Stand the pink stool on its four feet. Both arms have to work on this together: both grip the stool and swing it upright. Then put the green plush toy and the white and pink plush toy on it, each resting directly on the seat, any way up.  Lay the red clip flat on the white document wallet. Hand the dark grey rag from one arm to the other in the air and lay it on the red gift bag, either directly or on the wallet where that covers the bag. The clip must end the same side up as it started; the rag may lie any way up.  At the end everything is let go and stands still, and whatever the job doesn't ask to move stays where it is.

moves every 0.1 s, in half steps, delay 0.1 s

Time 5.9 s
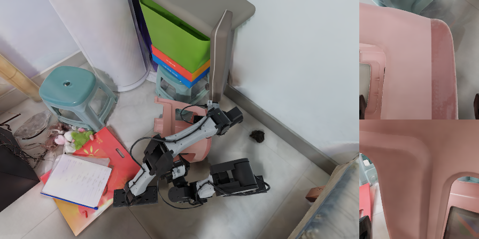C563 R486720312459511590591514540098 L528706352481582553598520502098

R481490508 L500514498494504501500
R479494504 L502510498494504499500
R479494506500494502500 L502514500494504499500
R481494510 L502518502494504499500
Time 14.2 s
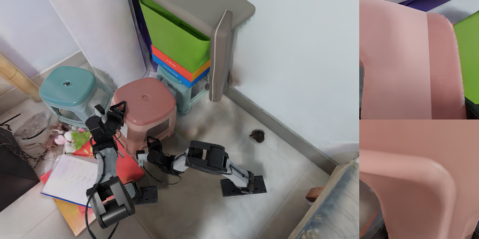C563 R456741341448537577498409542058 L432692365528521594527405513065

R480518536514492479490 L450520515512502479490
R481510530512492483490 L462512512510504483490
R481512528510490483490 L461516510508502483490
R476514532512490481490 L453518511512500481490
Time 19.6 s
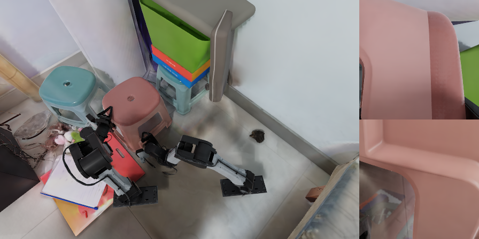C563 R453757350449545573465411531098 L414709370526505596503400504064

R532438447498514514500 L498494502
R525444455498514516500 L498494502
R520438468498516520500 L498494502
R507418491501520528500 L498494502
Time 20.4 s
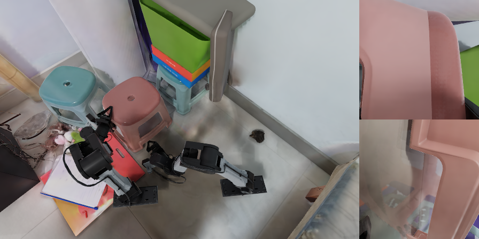C563 R461757337450550571458415530098 L414709371526505596503400505064

R489422513503520530500
R486422515503520530500
R488422515503520530500
R486422515503520530500
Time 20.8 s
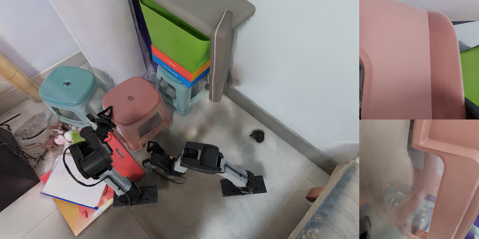C563 R461755337450549571459414531098 L414709371526505596503400505064

R489432513501518528500
R493456511500514522500
R495478508498508514500
R496490504499504508500
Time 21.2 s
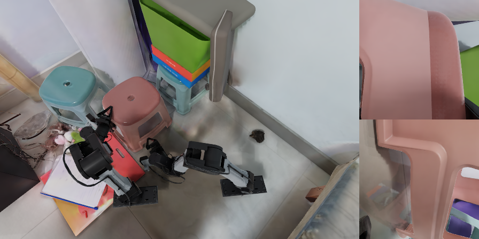C563 R460748339451543575470410532098 L414709371526505596503400505064

R496492502
R494494501
R494496501
R496496502
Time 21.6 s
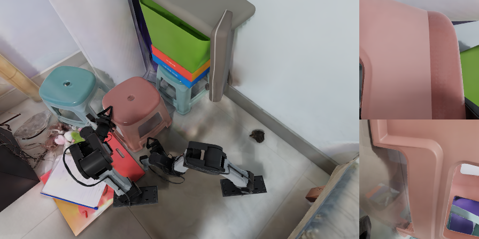C563 R460747339451543576472410533098 L414709371526505596503400505064

R496496500
R496496500
R496498500
R496498500
R496498500
R496498500
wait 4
R542500507492496485500 L498500500500500500535
R585502513481492474500 L500498500500500500535
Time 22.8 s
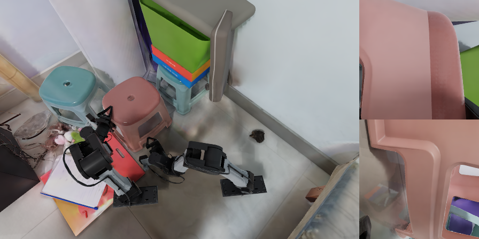C563 R460747338450544575470410533098 L413709371524506597503400505071

R625506520472490467500 L502498498502502498527
R644520528466492466500 L517494494502510498500
R647536520461492470500 L513496471502512498500
R646544510456492475500 L508498451500512496500
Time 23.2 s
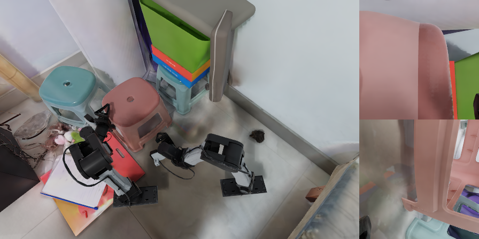C563 R481744344458562566456422545098 L410709371519506598504400505098

R644544506454496481500 L506498428498512496500
R645542502451500485500 L513500417498516496500
R643538498451504492500 L500512426494510499500
R642536494452508497500 L487526438488504501500
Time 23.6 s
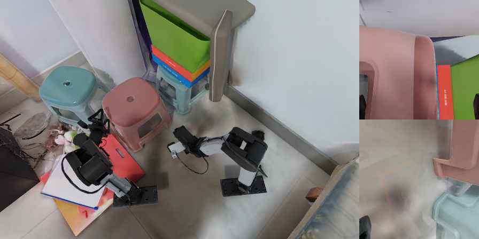C563 R505745350467578552454438563098 L403708360514506599504400506098

R640534489453514503500 L468540458481496508500
R639534483453518507500 L455544473476490515500
R635532477455522511500 L443540486475486525500
R628530474456524513500 L428528494474484533500
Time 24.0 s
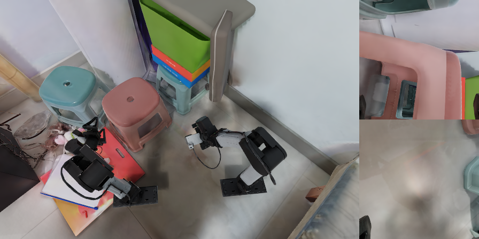C563 R529746353471587540467452581098 L394718354504524597502403524098

R618526469460526518500 L428526496470486537500
R610524468464528520500 L428528494468488539500
R603522463467530523500 L430526492466494538500
R597522462469530525500 L432530492462496536500
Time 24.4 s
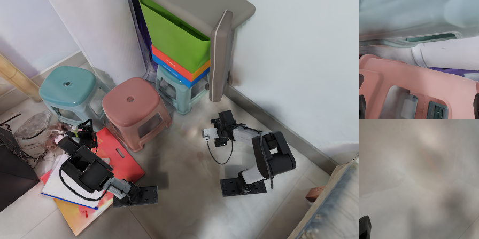C563 R550746354471590533489463592098 L382724353490543590512411544098

R589520460471532527500 L434532493460500534500
R583518461475534529500 L439540491458502532500
R576514466479534530500 L441546489455504527500
R574512470481536530500 L443546488455506525500
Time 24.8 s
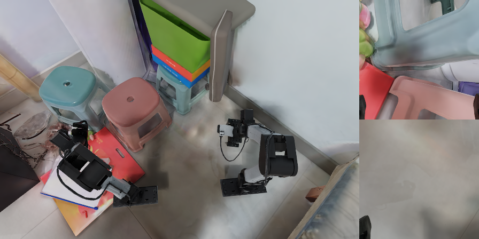C563 R567746352468590531515473595098 L371728351480562576523427565098

R573510474485536530500 L443542488455510525500
R575508480488536533500 L447542488453512523500
R574510484490538533500 L449544488453514521500
R572510484492538533500 L451544489454516519500
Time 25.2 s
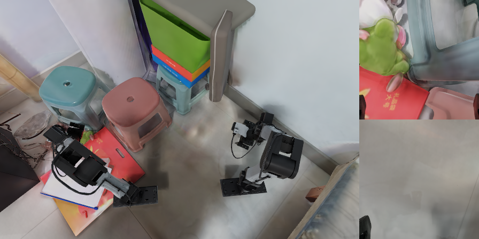C563 R584745350466587536541479589098 L361732348472577558532450581098

R572512482494538536500 L459546491456516515500
R574514482496538536500 L464548494458516513500
R577516480498538534500 L472554501467514508500
R577518480502540534500 L479562508473514503500
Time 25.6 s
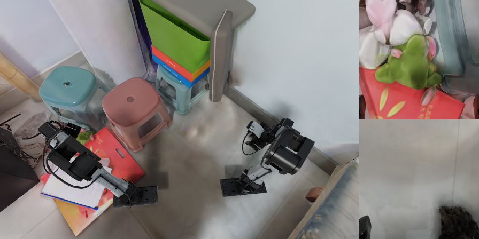C563 R600746349465582544564486576098 L352736345467585541540473588098

R579524479504540535500 L491560513482512500500
R579530477504540535500 L498554516486510496500
R569536479506536533500 L504542517492508495500
R560538483507534531500 L508534519497508494500
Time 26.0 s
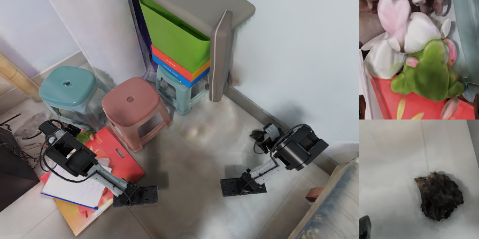C563 R617748346468577555581492558098 L348742344465588533543484589098

R531542493505524529500 L514530516499506492500
R511544505503518525500 L518528516501506492500
R493540509502512522500 L520526516501506490500
R485538504500512522500 L520526516503506490500
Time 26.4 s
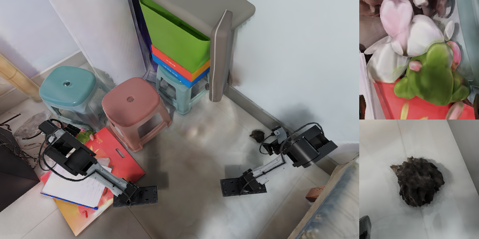C563 R624753346470574561586494550098 L347742344465588532544485589098

R484530500500510520500 L520526516503504490500
R480528498498508522500 L520526516503504490500
R477526493498506522500 L518522516503504490500
R477524493498504520500 L513514511503502492500
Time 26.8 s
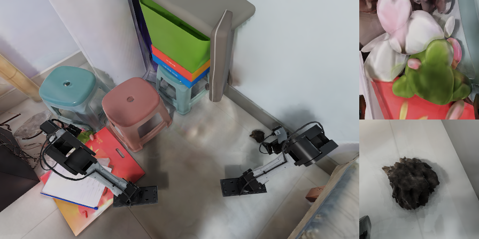C563 R625754347470573562588495548098 L348745345467589531545486588098

R481520494498504518500 L507504509505502494500
R481520494498504516500 L505498507
R481520494496504516500 L504498504
R481520494496504516500
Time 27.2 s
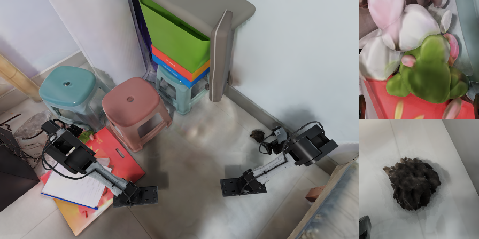C563 R624755347470572562588496548098 L349746346469589533546483587098

R483518494496504514500
R487510494499502510500
R490506497499502506500
R492504497
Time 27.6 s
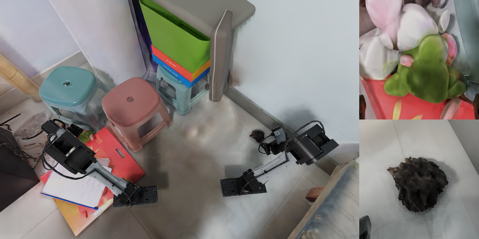C563 R623756347467571562589501547098 L350746346469589534545483587098

R492504495
R494504495
R494504495
R494504495
R494504495
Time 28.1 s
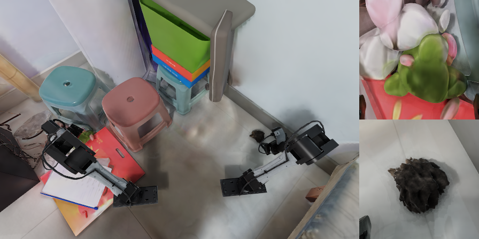C563 R622757347466571562589502546098 L350746346469589534545483587098

R498502498
hold
hold
hold
L494524515500512502489
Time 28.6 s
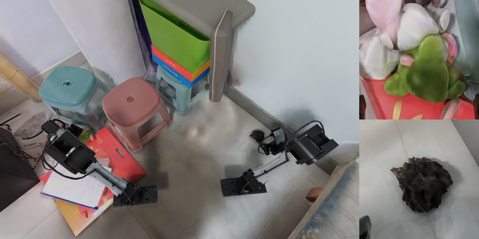C563 R622757347466571562589502546098 L350746346470589534545483587098

L491550531500526502489
L493552529500526500494
L499560530498524498500
L492550533502522502500
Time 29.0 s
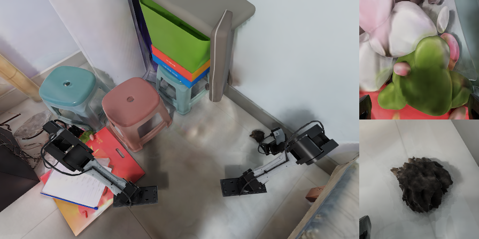C563 R622757347466571562589502546098 L348753349474590535552483584087

L488546537504520504500
L497536524502516502500
L498532518500510500500
L494526517502508502500
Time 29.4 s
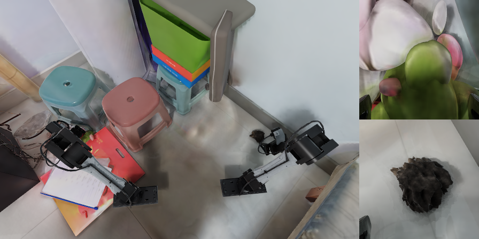C563 R622757347466571562589502546098 L347760353475590537557483580087

L492526519502506502500
L498528516
L498526514
L496522514
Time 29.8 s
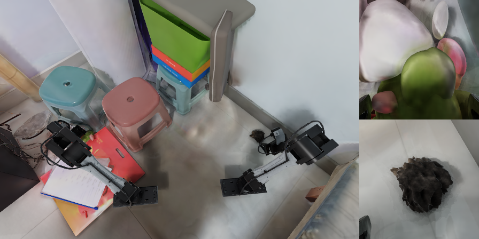C563 R622757347466571562589502546098 L346763355475590537558483580087

L496522514
L497522512
L499520510
L501516506
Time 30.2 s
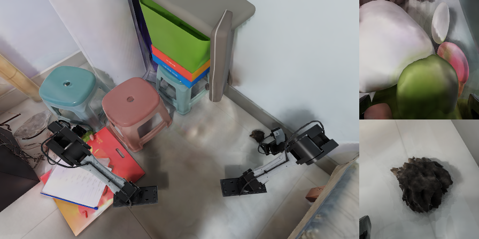C563 R622757347466571562589502546098 L345765356475589538559483579087

L502514504
L502512504
L502512504
L504512504
L504510502
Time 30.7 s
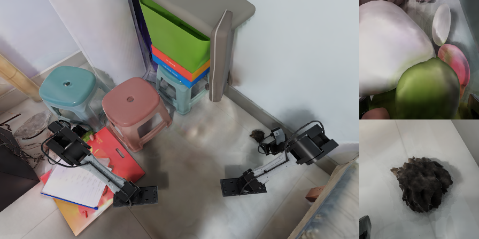C563 R622757347466571562589502546098 L344765357475589538559483579087

L504508500
L504506500
L504506498
L504504498
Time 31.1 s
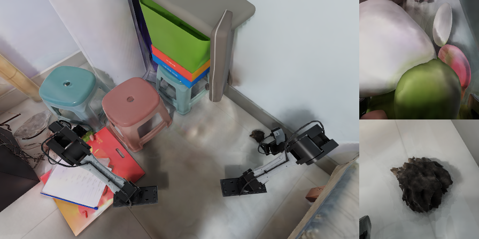C563 R622757347466571562589502546098 L344766357475589538559483579087

L504504498
L504504498
L502504498
L502504498
L502502498
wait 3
L502502498
hold
hold
L502502498500500500494
L502502498500500500494
L502502498500500498488
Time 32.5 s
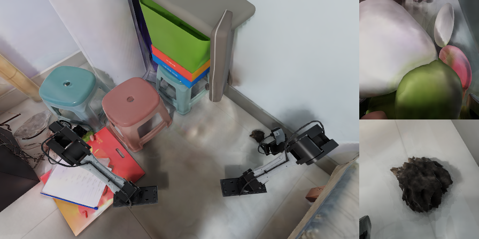C563 R622757347466571562589502546098 L344766357475589539560483578082

L504502496498500498488
L504504496498500498488
L504504496498500498488
L504504496498500498488
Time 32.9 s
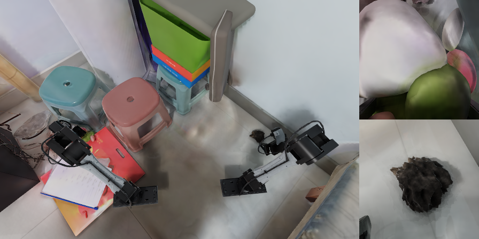C563 R622757347466571562589502546098 L344766357475589539560483578068

L504504496498500498488
L502502496498500498494
L502502498500500500494
L500502498500500500494
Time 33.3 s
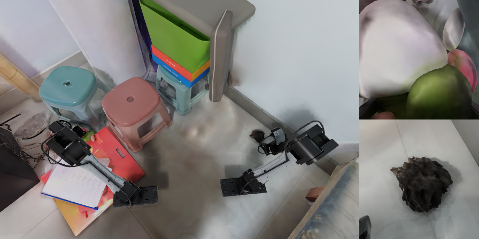C563 R622757347466571562589502546098 L344766357475589539560483578068

L502502498500500500504
L502502498
L502502498
L502502496
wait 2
L498496502
L494490503502500502500
L488478503
L486468502503500506500
L482454502505500509500
L480440500507500509500
L480422500509500511500
L477406504509500513500
L471386507512498515500
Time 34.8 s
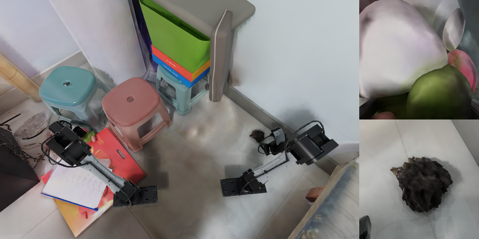C563 R622757347466571562589502546098 L347765356477590538560482578068

L464370512514498520500
L460350514516498522500
L454326519519498524500
L454294517521492525500
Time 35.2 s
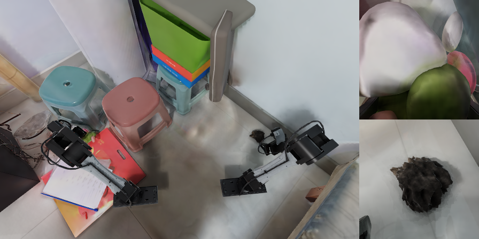C563 R622757347466571562589502546098 L349759353480591535559483579068

L456272517524488523500
L471268507524480519500
L482278496525472515500
L502290486523470509500
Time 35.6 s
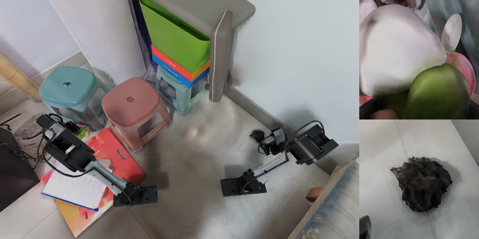C563 R622757347466571562589502546098 L351735351478591536555481581068

L510298483523468507500
L521302488523472509500
L533306496525476509500
L546312505525484509500
